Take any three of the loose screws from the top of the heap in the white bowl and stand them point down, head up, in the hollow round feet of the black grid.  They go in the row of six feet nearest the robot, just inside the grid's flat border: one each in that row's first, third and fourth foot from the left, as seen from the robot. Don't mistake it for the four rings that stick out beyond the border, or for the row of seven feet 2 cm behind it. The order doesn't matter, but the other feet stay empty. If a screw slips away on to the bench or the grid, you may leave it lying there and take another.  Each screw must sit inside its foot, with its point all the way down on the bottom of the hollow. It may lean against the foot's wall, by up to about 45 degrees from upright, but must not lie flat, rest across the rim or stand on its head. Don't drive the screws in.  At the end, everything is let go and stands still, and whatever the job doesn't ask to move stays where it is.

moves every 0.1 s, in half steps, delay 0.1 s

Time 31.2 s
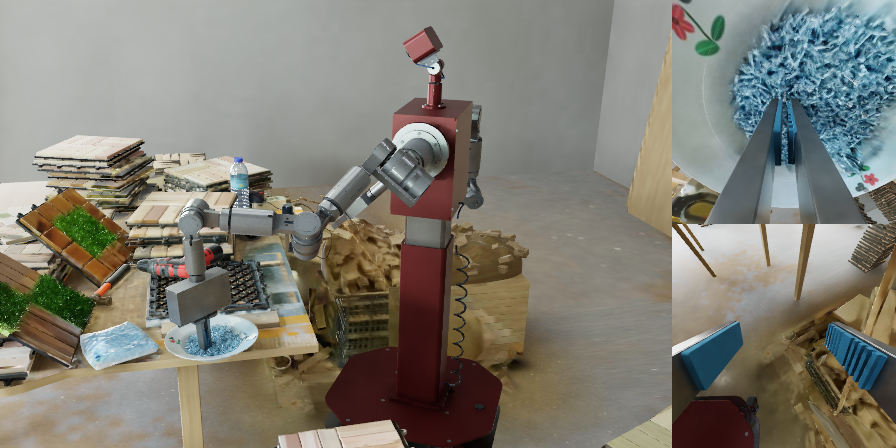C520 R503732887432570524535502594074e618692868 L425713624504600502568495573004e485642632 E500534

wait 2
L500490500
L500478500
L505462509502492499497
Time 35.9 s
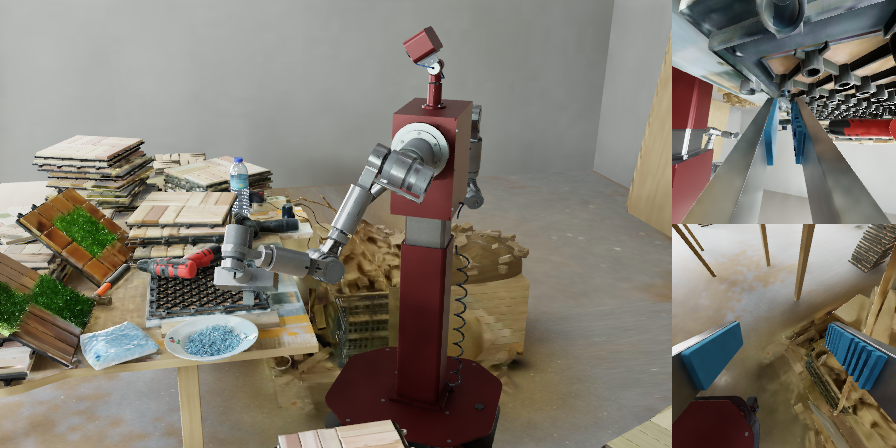C520 R503732887433570524535502594074e618692868 L449704686507556582400500508011e497676653 E500534

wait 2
L500494500
L500486500
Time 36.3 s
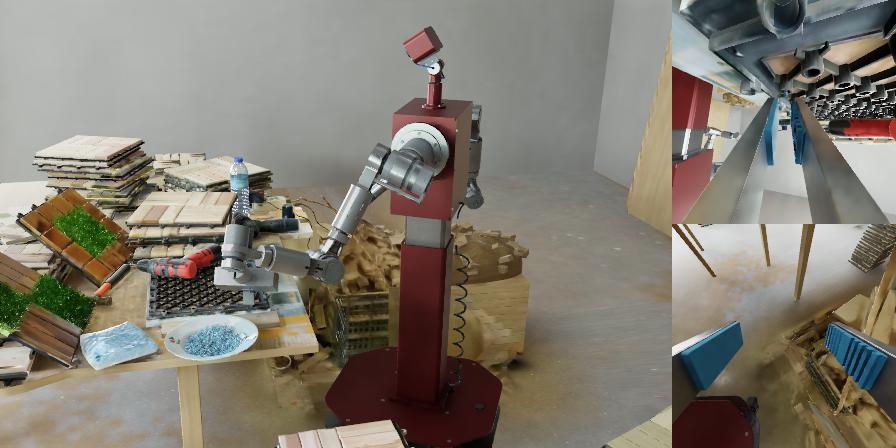C520 R503732887433570524535502594074e618692868 L449704686506556582400500507011e497676653 E500534

L500472494500500500526
L500462487500500500526
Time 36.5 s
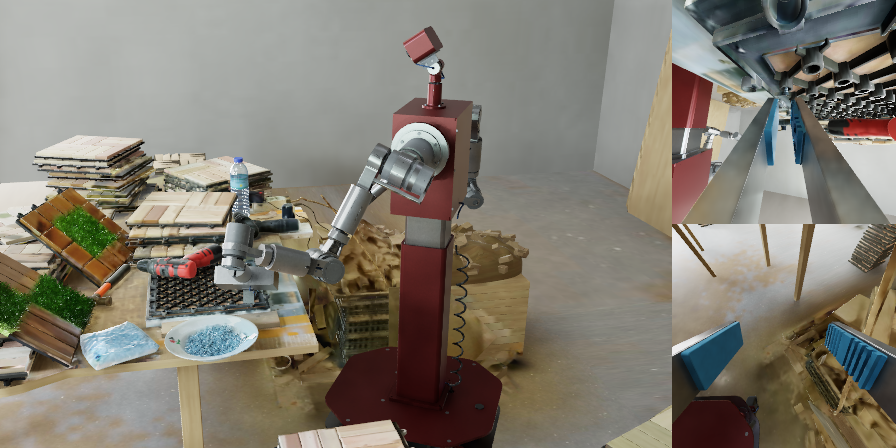C520 R503732887433570524535502594074e618692868 L449702685506557582400501507020e497676653 E500534

L498458475500500500507
L496458465
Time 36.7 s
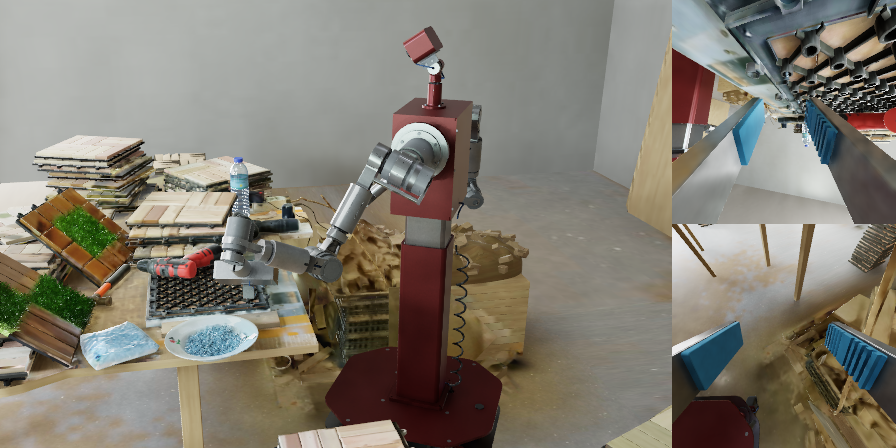C520 R503732887433570524535502594074e618692868 L449698684506557582400501507037e495674652 E500534

L498470471e499478466
L499480479e504486469
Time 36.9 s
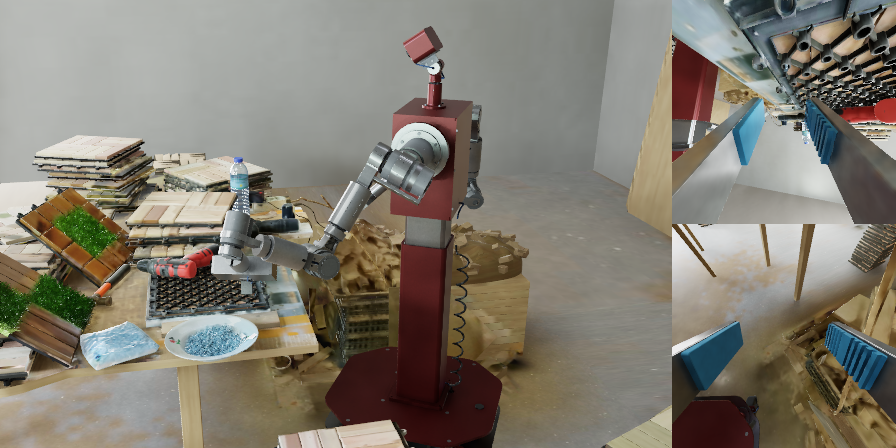C520 R503732887433570524535502594074e618692868 L449694680506557582400500507037e494671649 E500534

L500492489
hold
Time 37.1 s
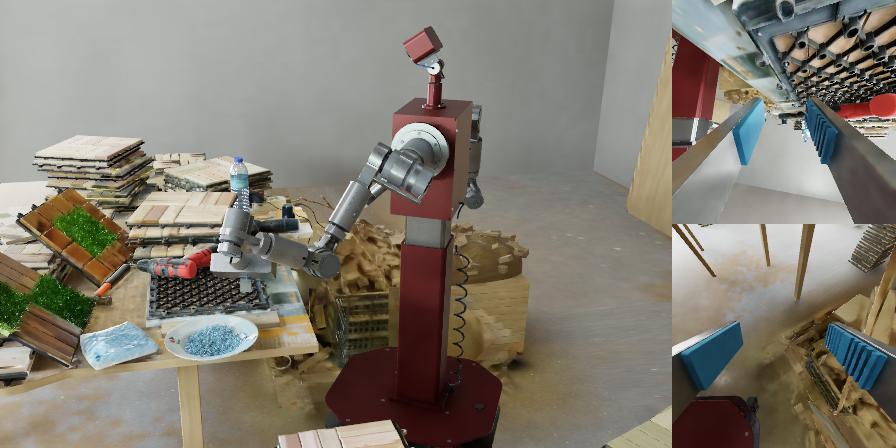C520 R503732887433570524535502594074e618692868 L449692678506557582400500507037e494670646 E500534

hold
hold
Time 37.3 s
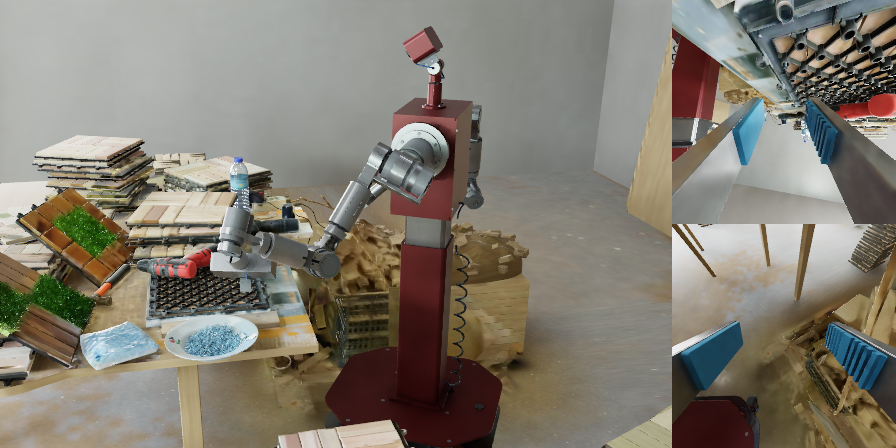C520 R503732887433570524535502594074e618692868 L449692678506557582400500507037e494669646 E500534

hold
hold
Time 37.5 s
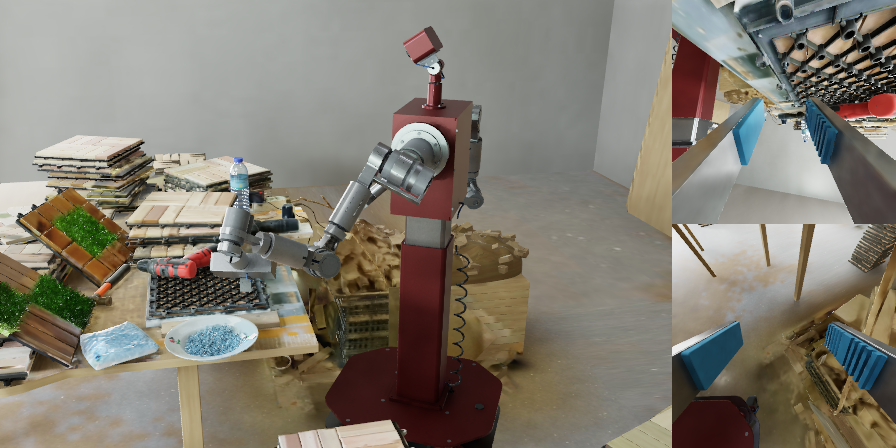C520 R503732887433570524535502594074e618692868 L449692678506557582400500507037e494669646 E500534

hold
hold
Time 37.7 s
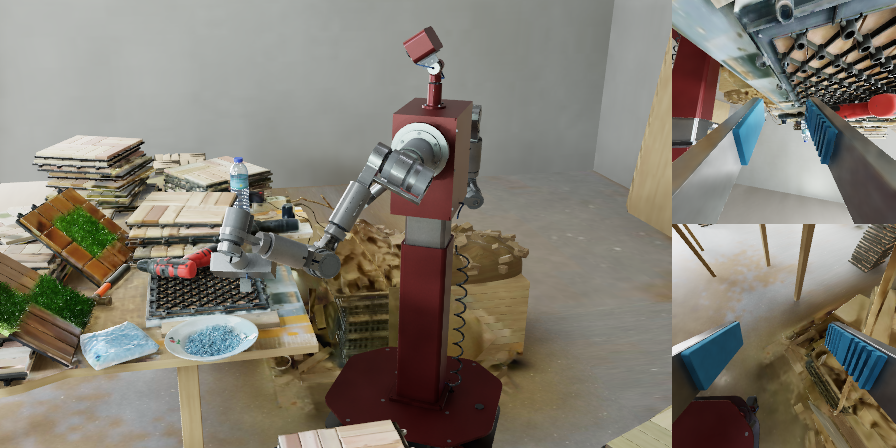C520 R503732887433570524535502594074e618692868 L449692678506557582400500507037e494669646 E500534

hold
hold
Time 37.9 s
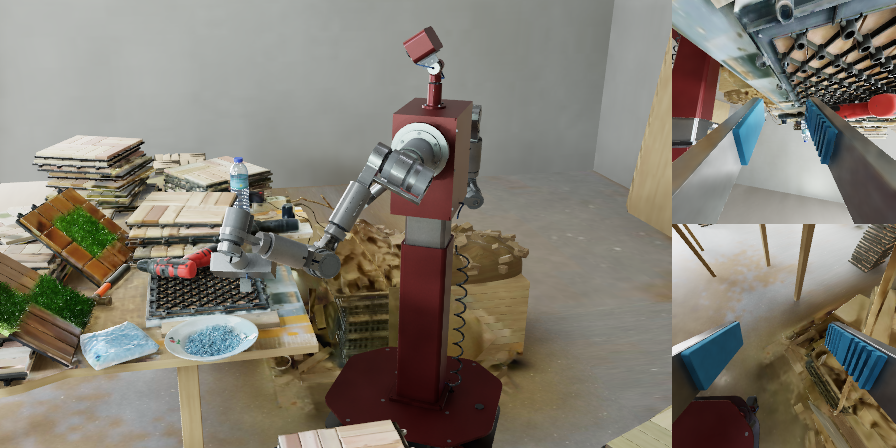C520 R503732887433570524535502594074e618692868 L449692678506557582400500507037e494669646 E500534

hold
hold
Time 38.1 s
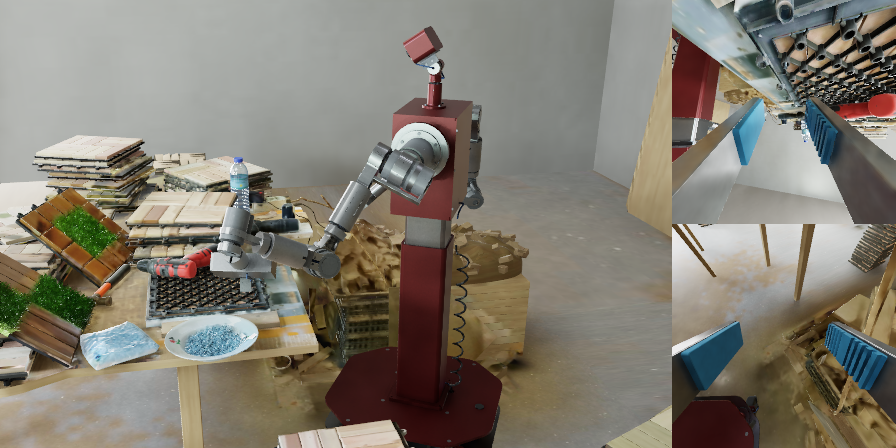C520 R503732887433570524535502594074e618692868 L449692678506557582400500507037e494669646 E500534

hold
hold
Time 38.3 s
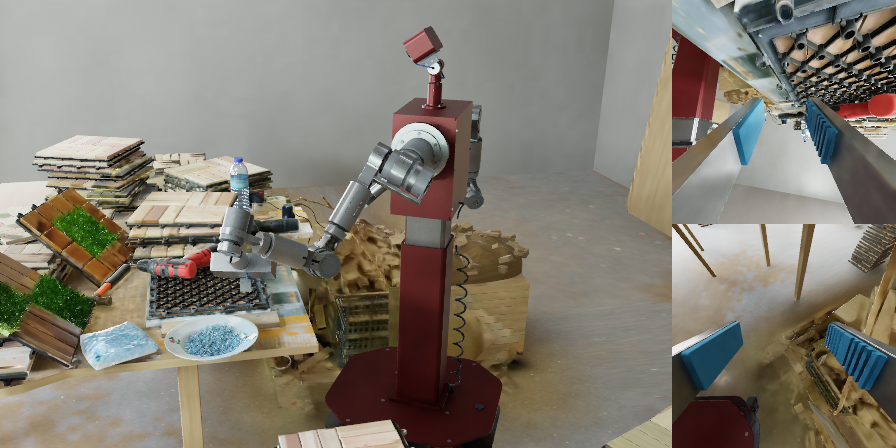C520 R503732887433570524535502594074e618692868 L449692678506557582400500507037e494669646 E500534

done
